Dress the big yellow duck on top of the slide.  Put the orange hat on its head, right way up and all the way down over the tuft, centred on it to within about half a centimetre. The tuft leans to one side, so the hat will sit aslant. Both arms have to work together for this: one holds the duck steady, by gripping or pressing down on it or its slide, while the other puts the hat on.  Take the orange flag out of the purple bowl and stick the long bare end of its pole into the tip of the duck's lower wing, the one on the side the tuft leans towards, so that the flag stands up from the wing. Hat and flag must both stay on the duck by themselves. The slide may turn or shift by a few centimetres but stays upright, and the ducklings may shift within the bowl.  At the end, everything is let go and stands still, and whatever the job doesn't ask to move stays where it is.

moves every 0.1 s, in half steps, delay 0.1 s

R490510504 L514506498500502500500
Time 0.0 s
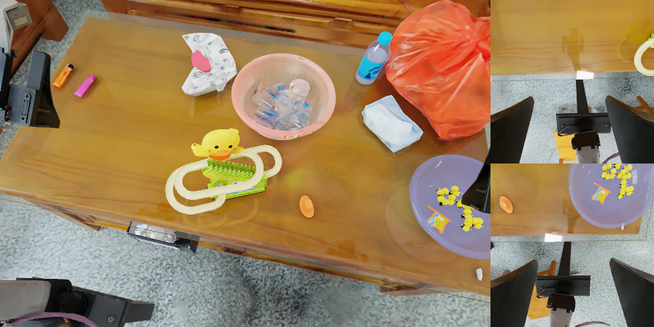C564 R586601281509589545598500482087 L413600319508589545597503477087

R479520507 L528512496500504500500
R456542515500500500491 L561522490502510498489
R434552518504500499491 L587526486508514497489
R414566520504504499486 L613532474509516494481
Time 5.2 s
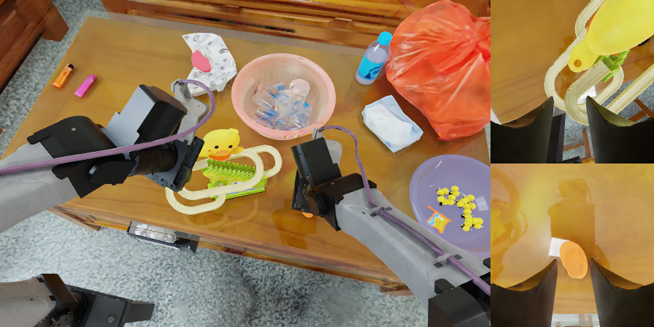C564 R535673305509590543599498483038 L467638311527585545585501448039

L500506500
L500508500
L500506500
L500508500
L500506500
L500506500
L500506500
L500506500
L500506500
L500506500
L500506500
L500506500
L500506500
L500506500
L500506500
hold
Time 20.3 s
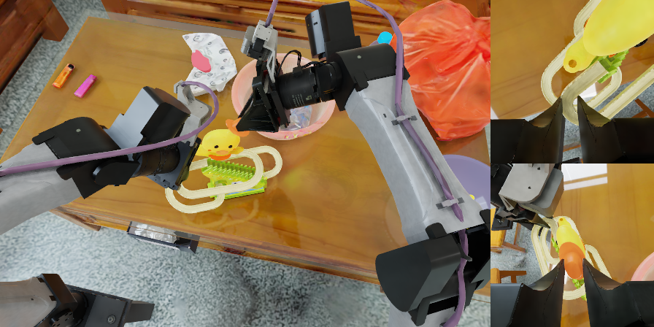C564 R494616323409540503514525596021 L468639311526586545585501447017

R493512497
R491516497
R489516496
R489512492
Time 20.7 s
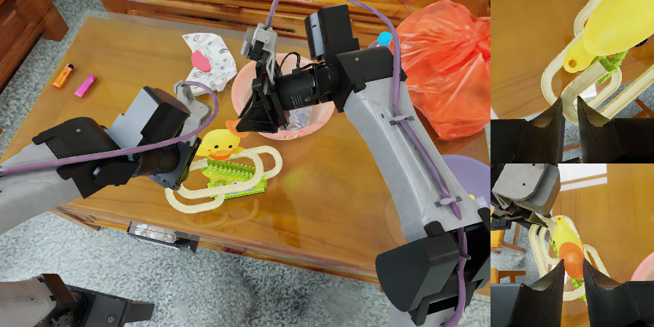C564 R494617324408540503514525596021 L468639311526586545585501448017

R500500500500500500500
hold
hold
hold
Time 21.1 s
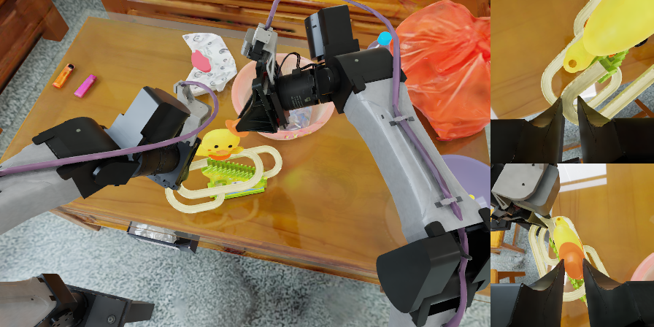C564 R494617324408540503514525596021 L468639311526586545585501448017

R498498498
R497498496500498498500
R497496496502496498500
R495494497
R494500503504496499500
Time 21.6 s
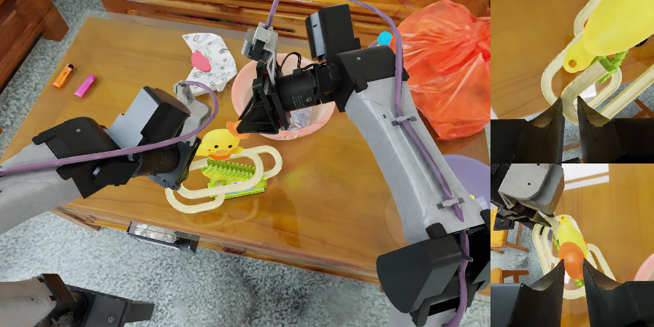C564 R494616323409540502514526596021 L468639311526586545585501448017

R494506503
R494506503
R492510503
R494512503
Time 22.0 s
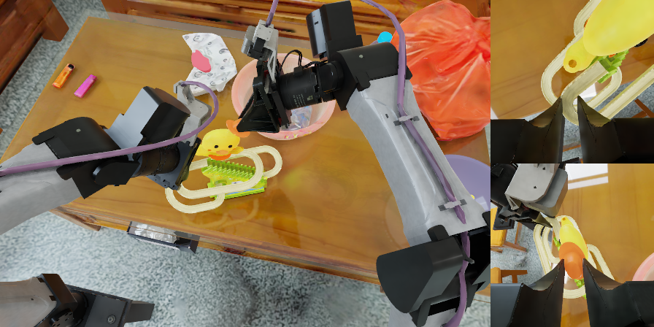C564 R494615323409541502513525596021 L468639311526586545585501448017

R494512503
R494512503
R494512503
R494512503
R494512503
R494510503
R496504501
hold
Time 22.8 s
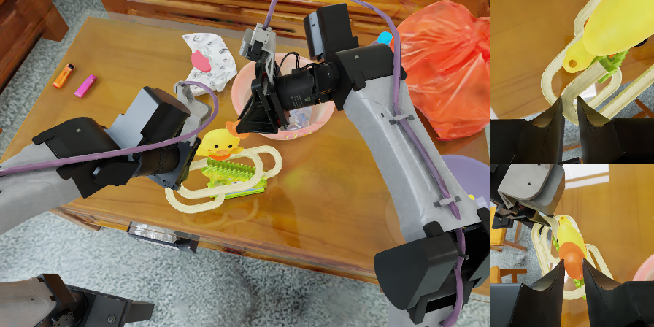C564 R494617323409541501513526596021 L468639311526586545585501448017

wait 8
R498502500
R496506499
R494508499
R494510499
R495514497
R495518497
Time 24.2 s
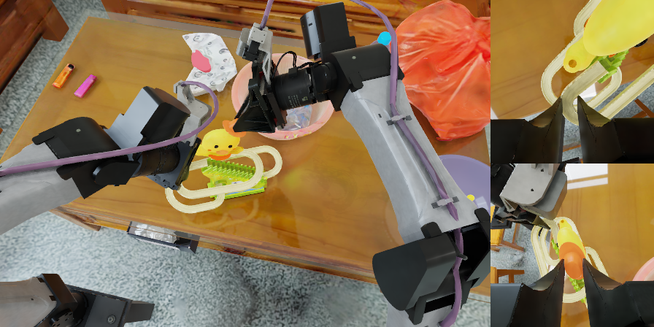C564 R492617323409540501512523597021 L468639311526586545585501448017

R493518495
R500500500500500500500
R500500500
hold
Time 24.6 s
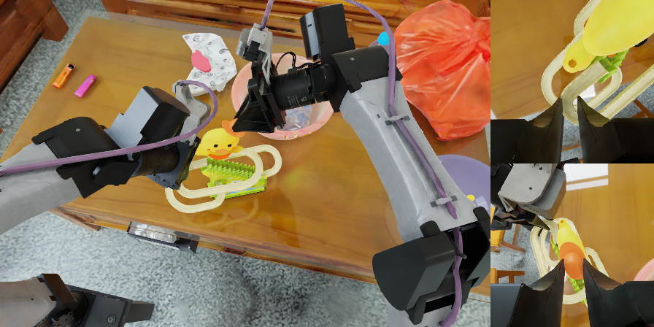C564 R492617323408540501512524596021 L468639311526586545586501448017

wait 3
R500504500
R502506498
R502508498498500498500
R501512496
R499514496
R497516496
R495518495
R493520495
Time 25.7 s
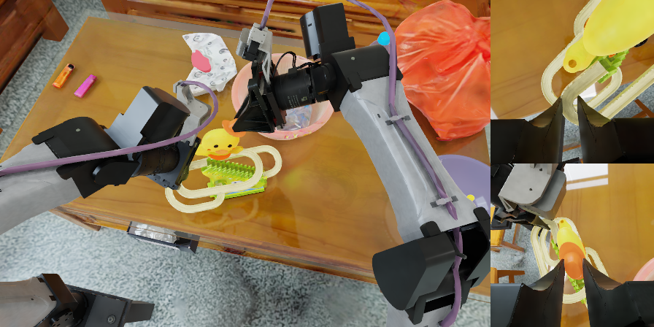C564 R492617324408539501511523597021 L468639311526586545585501448017

R493522493
R493522493
R493522493497502494500
R493524493495502495500
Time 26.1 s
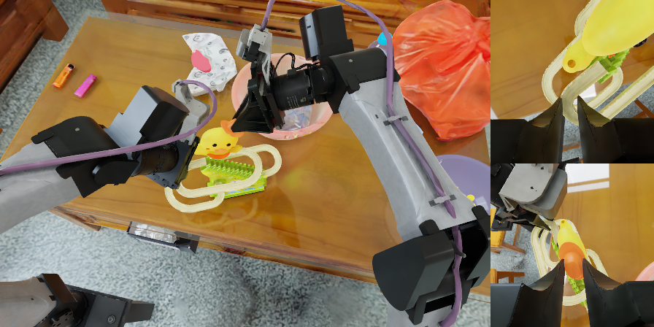C564 R491617324407538501510524597021 L467639311526586545586501449017

R493524493497504494500
R499518494497504494500
R501514494495504495500
R503514495497504494500
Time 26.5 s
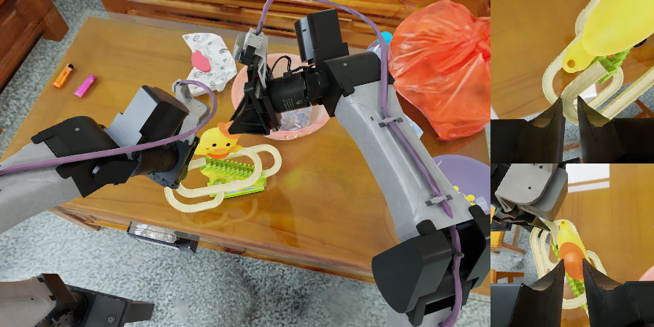C564 R490619323408538500510524597021 L467639311525586545586502448017

R503514495497504494500
R503514495497504494500
R503514495497504494500
R503514495495504495500
R501514496495504495500
R501514496495504495500
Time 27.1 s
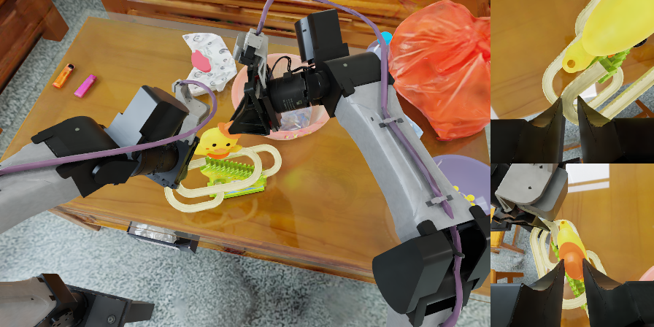C564 R490619323407538501510523597021 L467639311525586545586502448017

R502508498497502496500
R500502500500500498500
R500502500500500498518
R502500502500500498518
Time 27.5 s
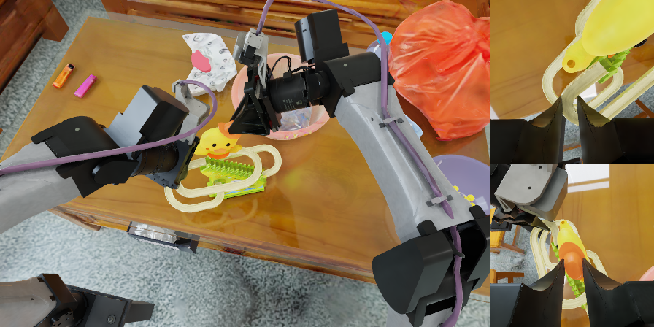C564 R490619323408539501511524597026 L467639311525586545585502448017

R502500502500500500512
R503498504
R503496504
R503496504
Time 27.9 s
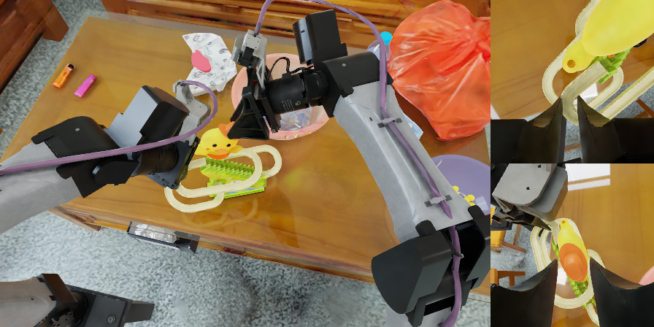C564 R490619323408539500511524596038 L467639311525586545585502448017

R503496504
R503496504
R503496504
R503496504
R503496504
R503496504
R503496504
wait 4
R506490501500500500500
R512480502500502498500
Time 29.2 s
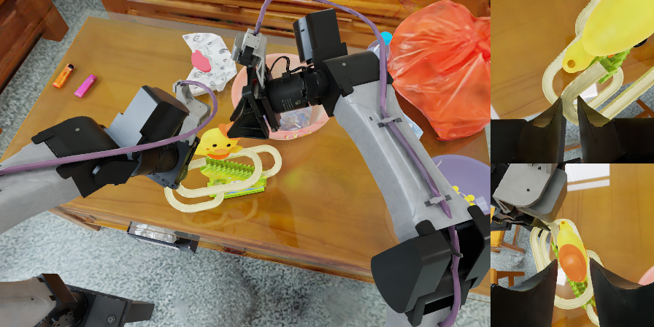C564 R490618323408539500510524597038 L467639311525586545585502448017

R539460502499504494500
R564448506501508492500
R600472505508514485500
R625504495509516480500
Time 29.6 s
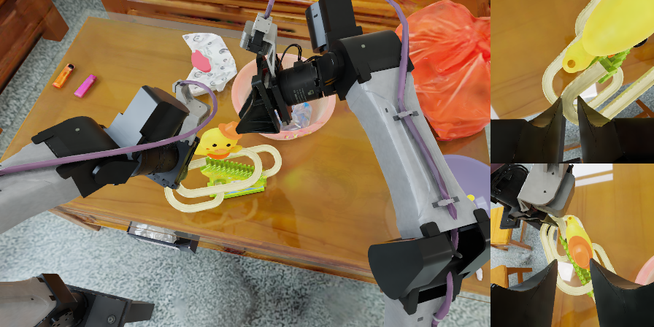C564 R498611323409542502514527595038 L467639311525586545585502448017

R642532476506518473506
R648526461510516472506
R648520452514514472506
R648522450514514472500
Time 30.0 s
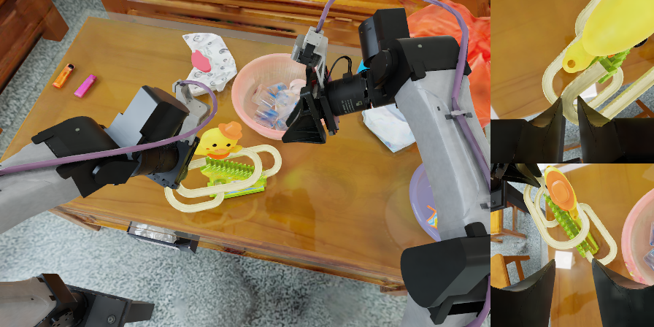C564 R521619319416553510528528592044 L467639311525586545586502448017

R648532450511514470500
R646538451508512470500
R646540449508512470505
R646540449507512468505
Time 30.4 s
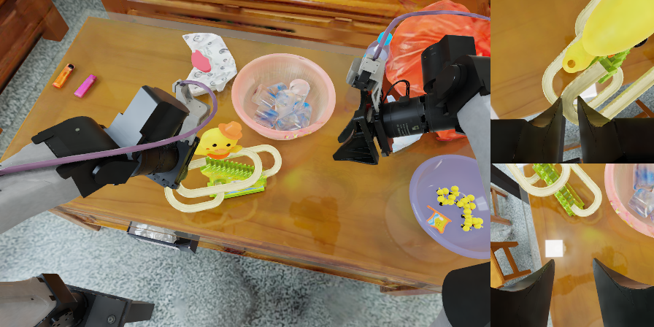C564 R546627314424562519540522589047 L467639311525586545586502448017

R645538445505510469505
R643536443505510469500
R643538443503510469500
R643540441503510467500
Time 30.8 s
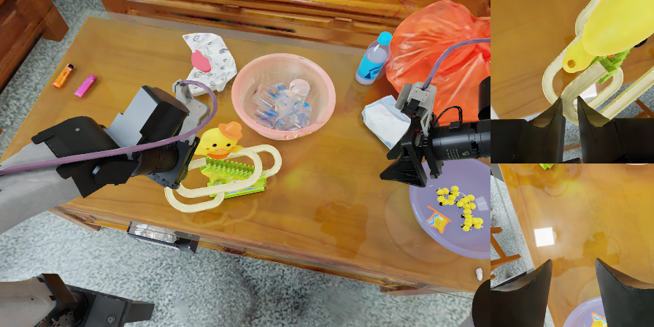C564 R570634308435571526551516585052 L467639311525586545586502448017

R641540441501510467505
R638540440499510468505
R633540445499510470505
R629546447497510470500
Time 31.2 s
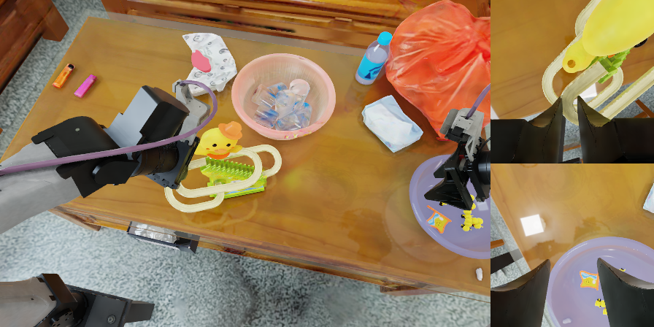C564 R594641301448579532560507580057 L467639311525586545586502448017

R602570456494508477500
R577594462491506483500
R534612470489502492500
R504612477488500498500
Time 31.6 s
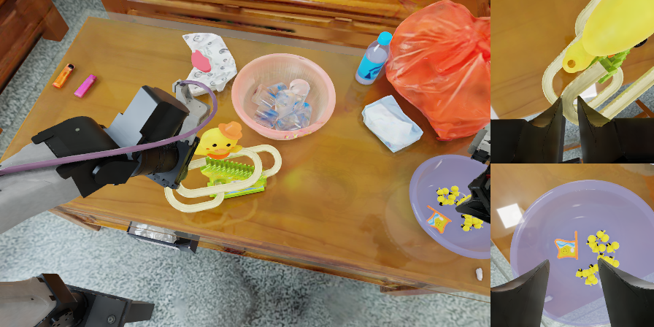C564 R610652298459584537564497577058 L467639311525586545586502448017

R487594480488498502500
R483580482490500502500
R483560482490500502500
R481546483490500502500
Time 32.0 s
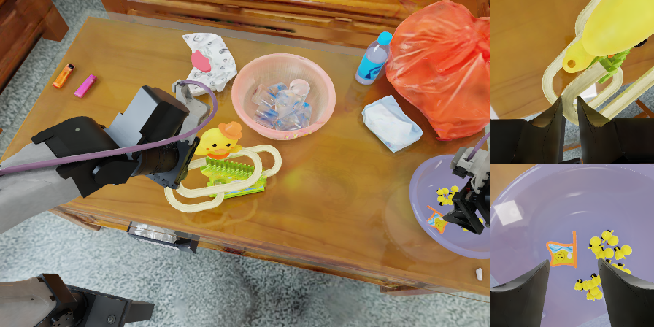C564 R610664298460584536564498577058 L467639311525586545586502448017

R483530484490500504500
R485522484492500503500
R487518484492500503500
R485516484492500501500
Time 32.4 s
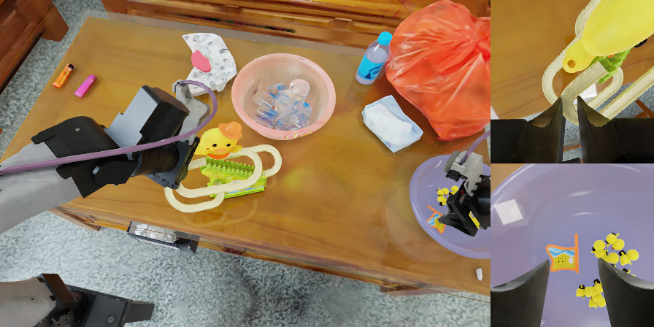C564 R610666298460584535564498577058 L467639311525586545586502448017

R487514484492500501500
R487516484492500501500
R487514484492500501500
R487514484492500501500
R487514484492500501500
R487514484492500501500
R487514484492500501500
R490512487494500501500
R493506493
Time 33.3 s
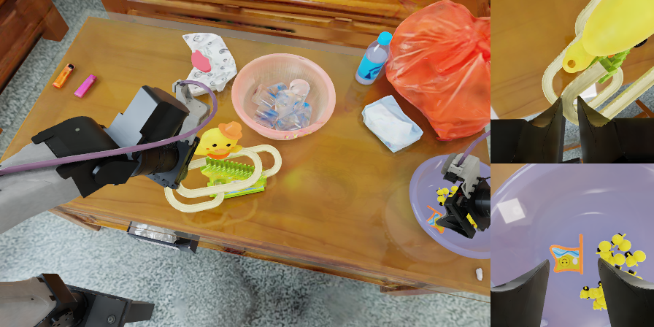C564 R608668296459585533564501577058 L467639311525586545586502448017

R497500496
hold
hold
R499504496
R501510494
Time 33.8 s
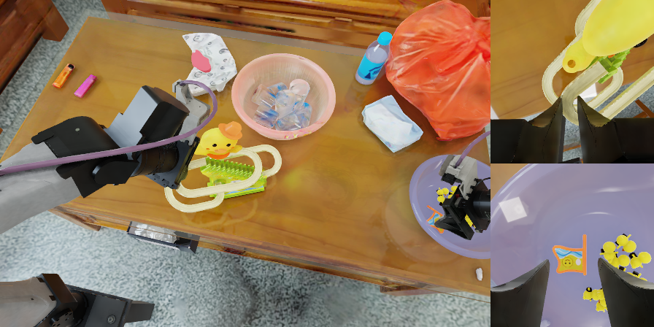C564 R608668296459585533563501577058 L467639311525586545586502448017

R501508494
R503510493
R507512493
R507512491
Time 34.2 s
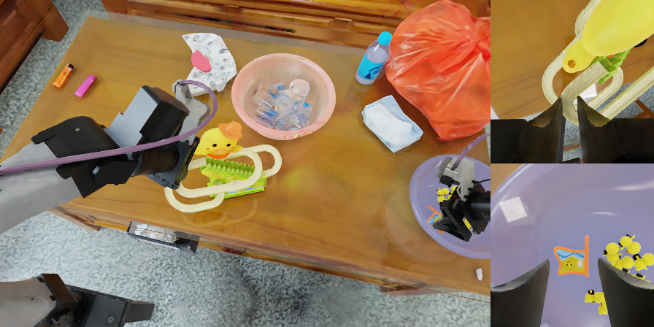C564 R608670295459585532563501577058 L467639311525586545586502448017

R505514491
R507516491
R507514491
R507514493
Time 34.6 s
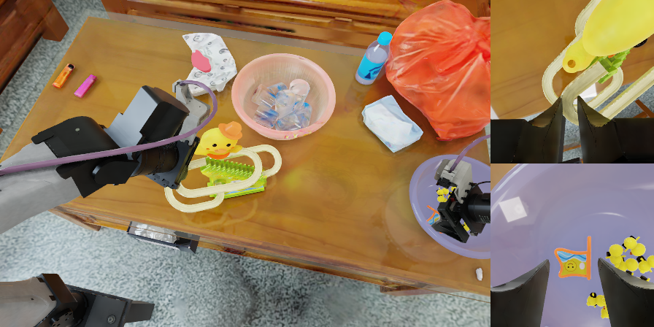C564 R607671295459585532563501577058 L467639311525586545586502448017

R507516493
R507516493
R507516493
R507516493
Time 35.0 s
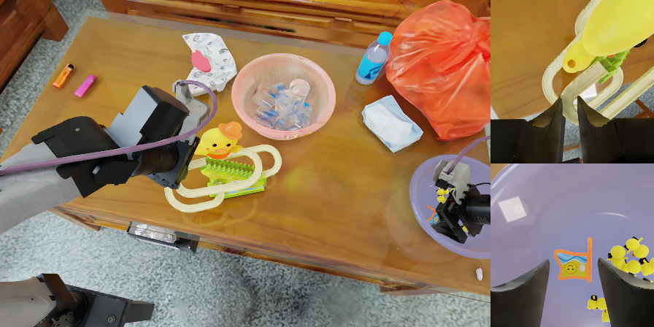C564 R607673295459585532563501577058 L467639311525586545586502448017

R507516493
R507516493
R507516493
R500500500
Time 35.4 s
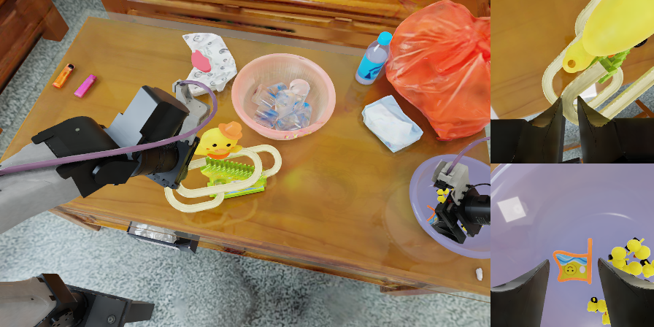C564 R608674295459585533563500577058 L467639311525586545586502448017

R500500500500500500500
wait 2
R506500497
R509500494
R511500494498502500500
R511500494
R514504496
R515506496
R515510494
R515512496
R513516494
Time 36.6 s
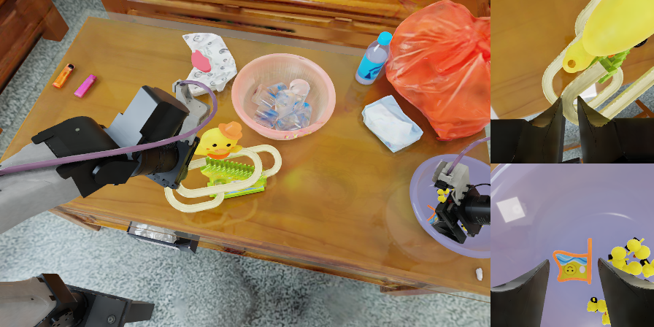C564 R608674295459585533563500577058 L467639311525586545586502448017

R513518492
R513518492
R500500500500500500500
hold
R500498500
R504496497
R504496497
R504496497
R504484497
R504474497
R504462499
R507448505
R518448509505500495500
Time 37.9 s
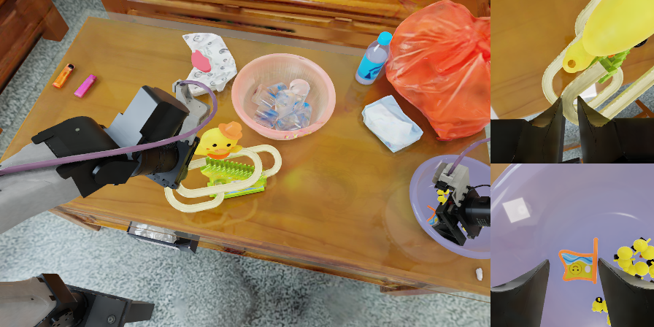C564 R606672293456585530563505577058 L467639311525586545586502448017

R526450510507502493500
R526466508507502491500
R525480506507502491500
R521488505507502493500
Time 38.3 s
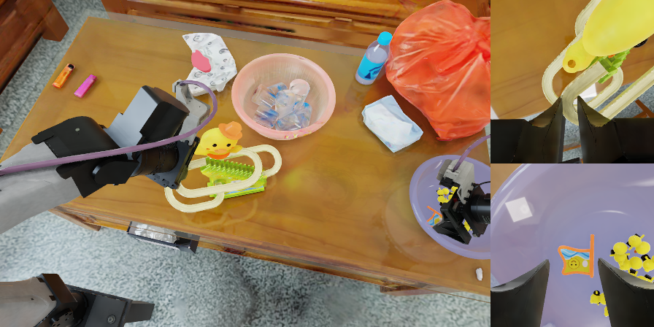C564 R607670293457585530563505577058 L467639311525586545586502448017

R517494505507500495500
R515498506505500495500
R511502502
R508502501
